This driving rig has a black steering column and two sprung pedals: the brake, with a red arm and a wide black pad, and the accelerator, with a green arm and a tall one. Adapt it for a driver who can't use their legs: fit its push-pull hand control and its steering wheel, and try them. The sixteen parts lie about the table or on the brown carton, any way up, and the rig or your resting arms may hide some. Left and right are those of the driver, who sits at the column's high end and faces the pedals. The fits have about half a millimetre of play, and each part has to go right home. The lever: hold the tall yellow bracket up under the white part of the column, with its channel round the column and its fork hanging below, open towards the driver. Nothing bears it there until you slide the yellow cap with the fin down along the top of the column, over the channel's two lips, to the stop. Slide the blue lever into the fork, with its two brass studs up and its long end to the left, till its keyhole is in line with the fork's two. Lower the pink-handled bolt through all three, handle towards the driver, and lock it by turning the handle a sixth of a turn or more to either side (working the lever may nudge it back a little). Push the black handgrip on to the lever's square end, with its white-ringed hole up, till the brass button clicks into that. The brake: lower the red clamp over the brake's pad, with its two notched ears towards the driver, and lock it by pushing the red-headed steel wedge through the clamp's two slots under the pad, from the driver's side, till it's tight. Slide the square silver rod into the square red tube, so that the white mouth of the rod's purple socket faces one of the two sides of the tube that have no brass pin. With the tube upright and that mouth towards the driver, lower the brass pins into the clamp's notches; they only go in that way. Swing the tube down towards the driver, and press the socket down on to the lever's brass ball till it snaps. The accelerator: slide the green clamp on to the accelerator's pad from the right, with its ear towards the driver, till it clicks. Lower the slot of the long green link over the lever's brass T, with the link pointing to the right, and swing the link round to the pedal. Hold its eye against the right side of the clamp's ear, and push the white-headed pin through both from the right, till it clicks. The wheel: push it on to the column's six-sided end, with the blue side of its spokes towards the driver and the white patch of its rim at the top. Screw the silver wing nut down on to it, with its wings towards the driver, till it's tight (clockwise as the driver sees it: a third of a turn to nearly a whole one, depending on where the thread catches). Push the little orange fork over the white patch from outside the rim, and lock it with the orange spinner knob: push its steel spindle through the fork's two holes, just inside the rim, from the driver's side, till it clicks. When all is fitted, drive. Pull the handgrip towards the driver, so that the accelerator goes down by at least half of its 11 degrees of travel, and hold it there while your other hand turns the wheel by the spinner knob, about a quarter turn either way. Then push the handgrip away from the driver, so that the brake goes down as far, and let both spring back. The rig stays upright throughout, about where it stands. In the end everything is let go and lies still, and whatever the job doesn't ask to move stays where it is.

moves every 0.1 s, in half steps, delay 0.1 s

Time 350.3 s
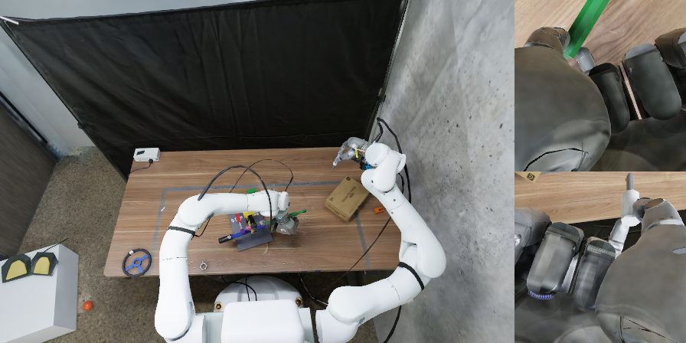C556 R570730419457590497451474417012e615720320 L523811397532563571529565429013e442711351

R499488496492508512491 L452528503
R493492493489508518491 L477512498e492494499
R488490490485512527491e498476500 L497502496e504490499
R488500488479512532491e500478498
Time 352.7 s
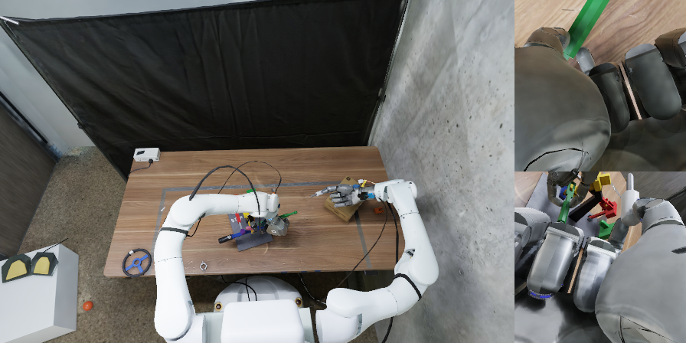C556 R560769406403487481517404479012e616737315 L515816398532564570529564429013e436711350

R488562490486500523491
R475556494490502512491
R454546502493500507491
R443548502495498507491
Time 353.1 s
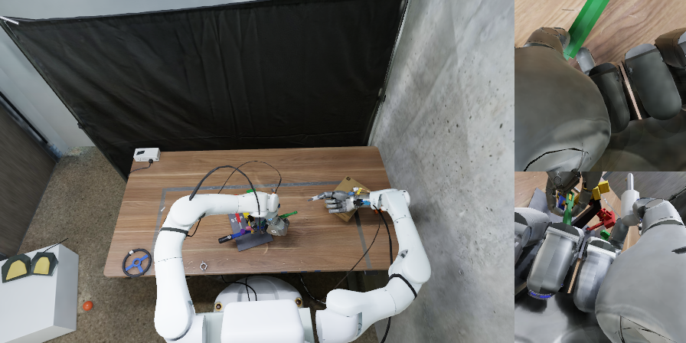C556 R556780405405473483529405486012e614744317 L515816398532564570529564429013e436711350

R460534501497500507491
R468528502 Le506492499
R468522502 Le508492499
R464518501e495506507 L499498504
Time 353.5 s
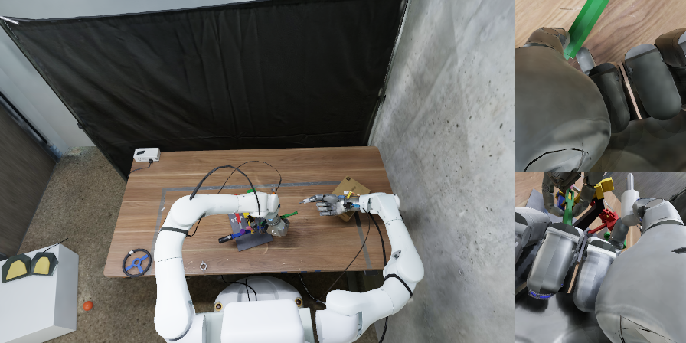C556 R548786406406471483532406488012e611748318 L516816397532564570529564429013e436710350

R472514501e495502507 L499498504
R480516502
R484510503
R482508501
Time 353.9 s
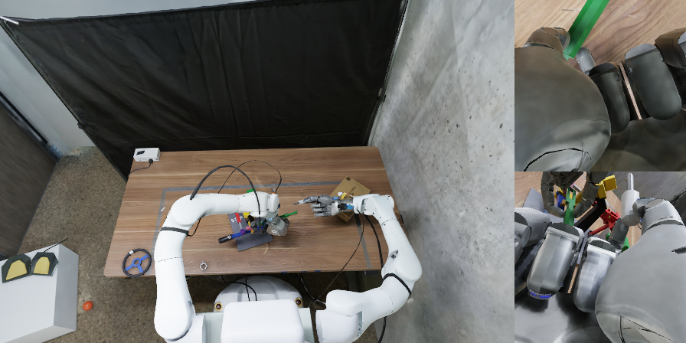C556 R543789406406470483532406488012e611750319 L515816398532564570529564429013e436710350

R484508501
R484508499
R484506501
R488506500
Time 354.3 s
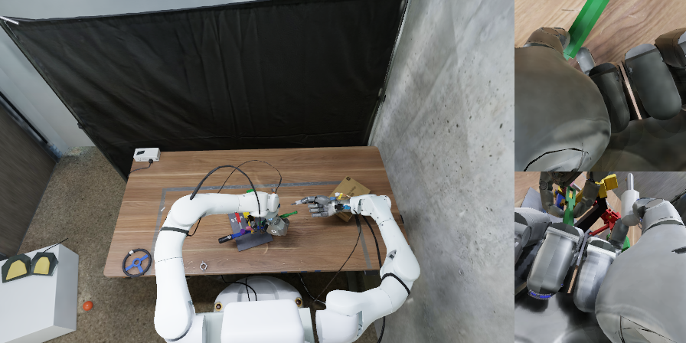C556 R540791406406470483532406488012e610751319 L515816398532564570529564429013e437710350

R494502501
hold
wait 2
L500506500498498500490
L500512500496498499490
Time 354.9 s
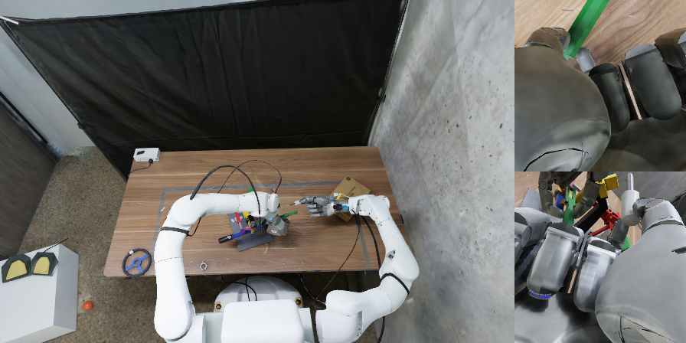C556 R539791406406470483532406488012e610751319 L515816398532564570529564429013e437710350

L500518498493500497490
L498520498493500497490
L494518501494498499490
L496512501
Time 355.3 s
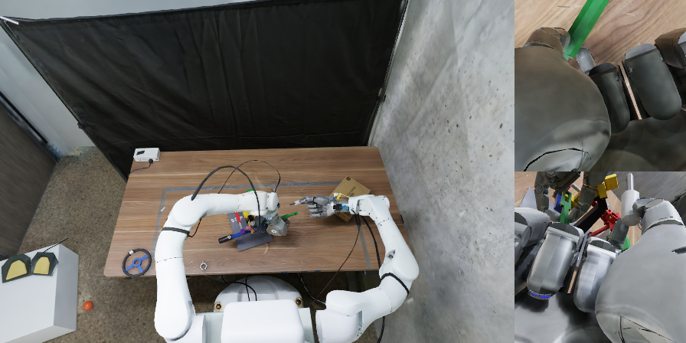C556 R539791406406470483532406488012e610751319 L516819398532566568530561427013e437712351

L498506500
hold
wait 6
L500500500498502498490
L500502500
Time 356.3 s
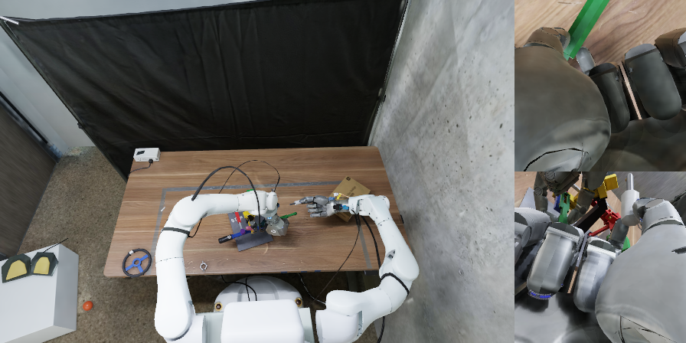C556 R539791406406470483532406488012e610751319 L515820397532567567530560426013e437713351

L498504502
L500506500
L500506500
L500506500
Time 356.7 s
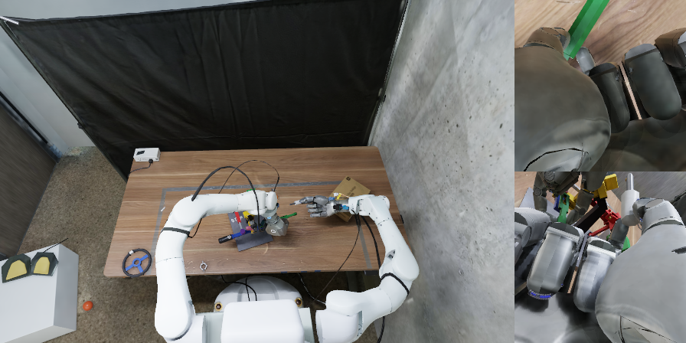C556 R539791406406470483532406488012e610751319 L515820398533567567530559425013e437713351

L502506500
L502508500
L502510500e508496501
L502512500e508496501
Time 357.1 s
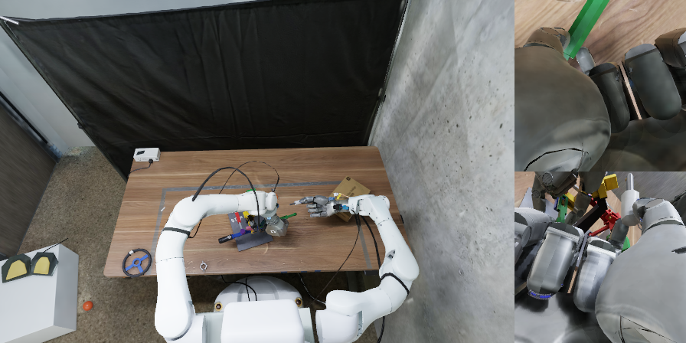C556 R539791406406470483532406488012e610751319 L515822398533567567531559425013e437714351

L500508500
hold
hold
hold
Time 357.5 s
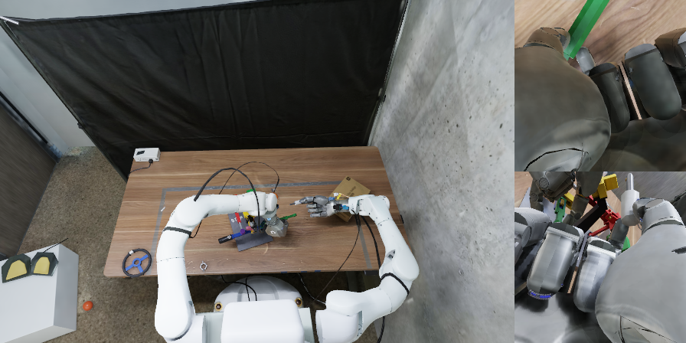C556 R539791406406470483532406488012e610751319 L515823398533567567530559426013e438714351

hold
L495502505498486498491
L490502512498474498491
L486500515498468498491
L486498515498468498491
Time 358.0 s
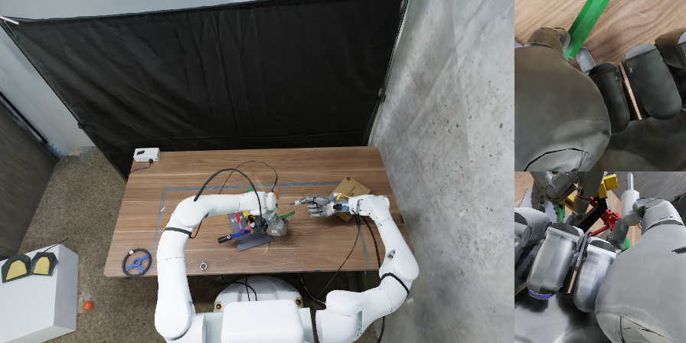C556 R539791406406470483532406488012e610751319 L514824399525568569539559429013e438715351

L486498513498466500491
L488498512498466500491
L490498510498468498491
L490500510500468498491
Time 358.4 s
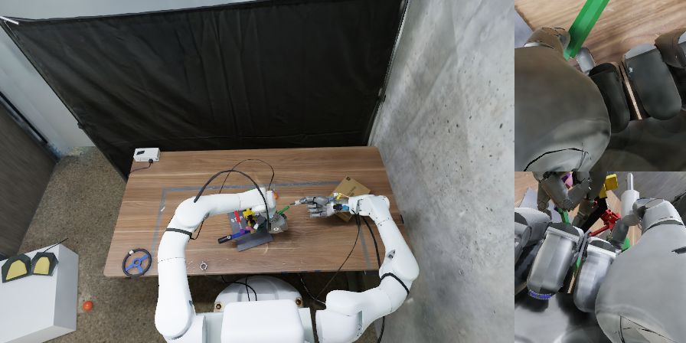C556 R539791406406470483532406488012e610751319 L510824402508569572555558439013e438718351

L490500510500468500491
L490500510498468500491
L490500510498468498491
L490500510498466498491
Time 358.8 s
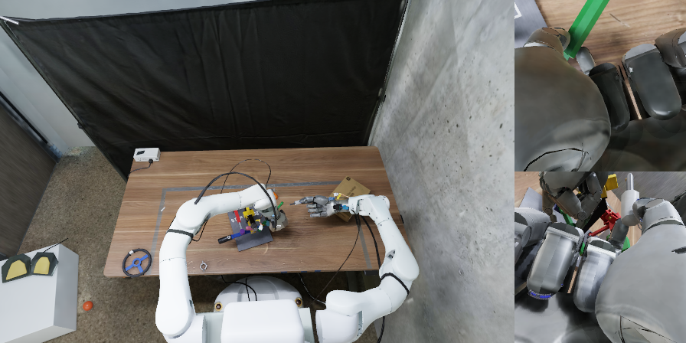C556 R539791406406470483532406488012e610751319 L507824404491569572567558453013e439721351

L489500508498466498491
L489500508500468500491
L489500506500468500491
L489500506498468498491
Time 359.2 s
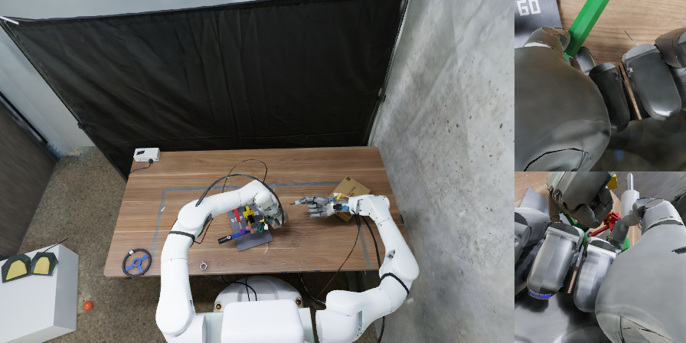C556 R539791406406470483532406488012e610751319 L505824405474569568576558470013e440725351

L489500506498468498491e506502499
L487500506498468500491e504500499
L483498507500468502491
L483500507500466500491
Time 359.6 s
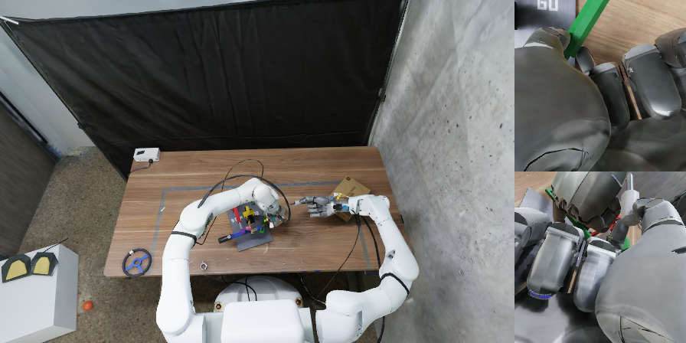C556 R539791406406470483532406488012e610751319 L502824406460570559581557487013e441727351

L484502503500466498491
L484502503500466498491
L490500502500482498491
L492500499500482500491
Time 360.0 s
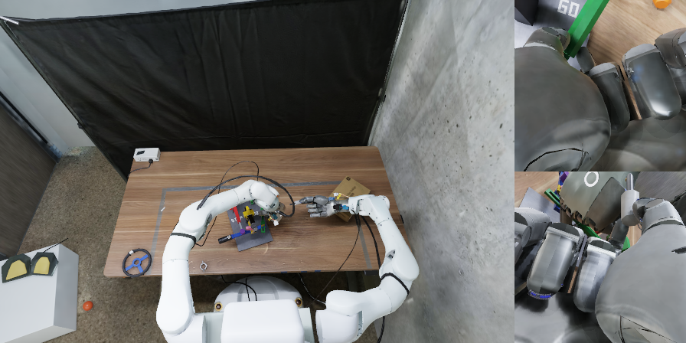C556 R539791406406470483532406488012e610751319 L499824407448570549582557505013e440729351

L490500500498476500491
L494502499498480498491
L492500499500480498491
L489500498500474500491
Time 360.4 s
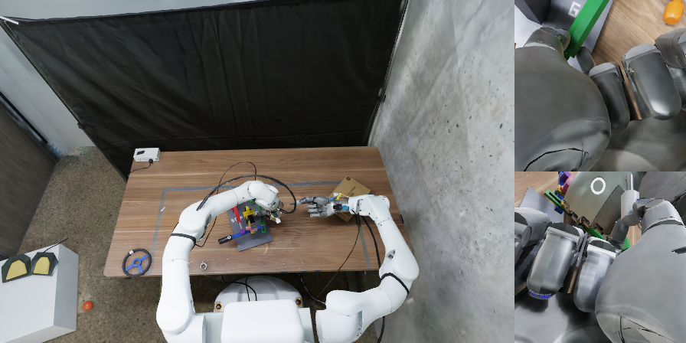C556 R539791406406470483532406488012e610751319 L497824406441570540580558516013e440731351

L491500498500480500491
L500500498500492498491
hold
hold
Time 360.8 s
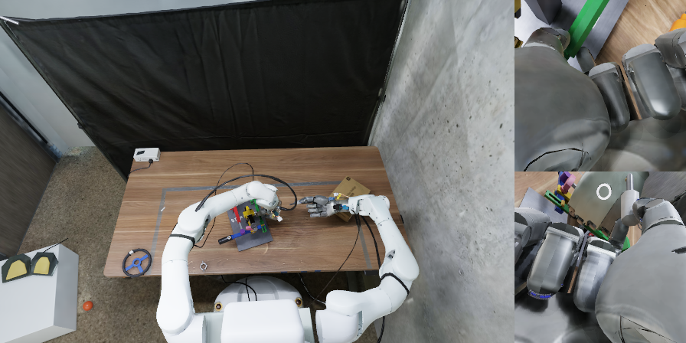C556 R539791406406470483532406488012e610751319 L495824406437570534578558525013e438732351

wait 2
L502500498508506501514
L500500498519512503500
L499502494521516504500
L498506490521516504492
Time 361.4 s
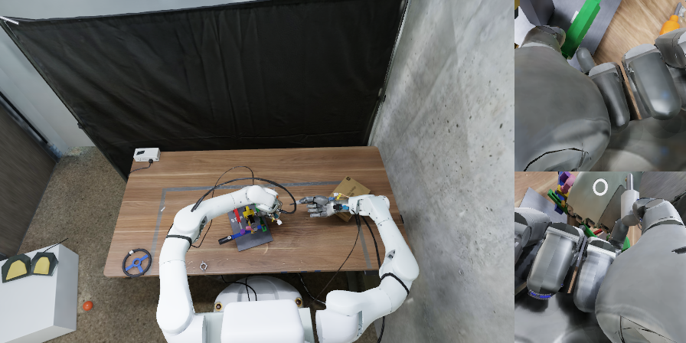C556 R539791406406470483532406488012e610751319 L495824407439567542579556526020e435732350

L496506491521514504491
L496506489521514504500
L496506491511508504500
L499506492
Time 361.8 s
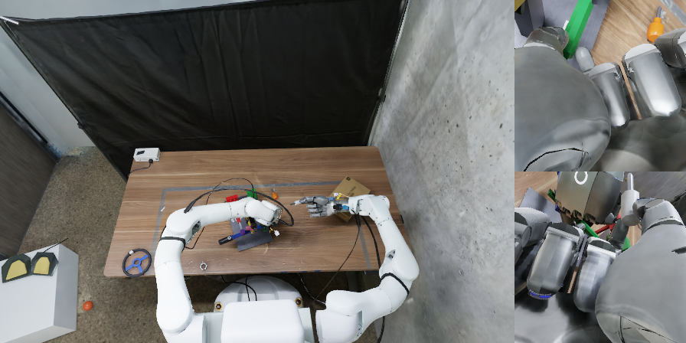C556 R539791406406470483532406488012e610751319 L495824406442558557580554527014e429734349

hold
hold
hold
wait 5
L500500500504502501487
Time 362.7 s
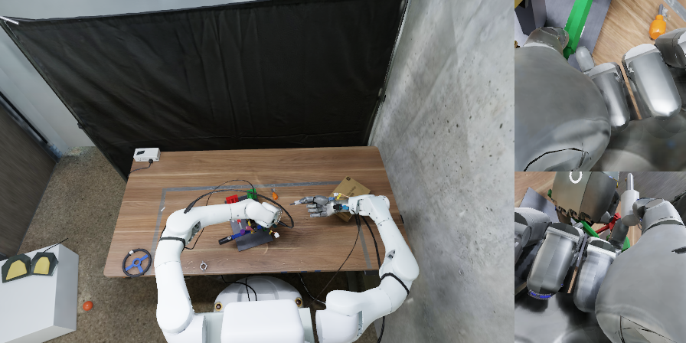C556 R539791406406470483532406488012e610751319 L495824405442557557580554526014e429734349

L500498498509502504487
L501500496511504504500
L503502495509504504500
L503502495505502503500
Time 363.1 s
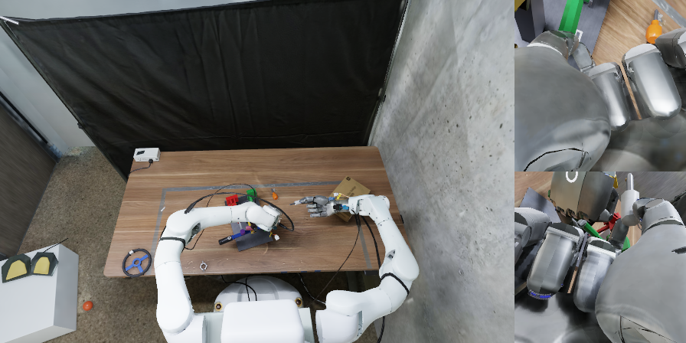C556 R539791406406470483532406488012e610751319 L495824406441552561578555528000e429734349

hold
hold
hold
hold
hold
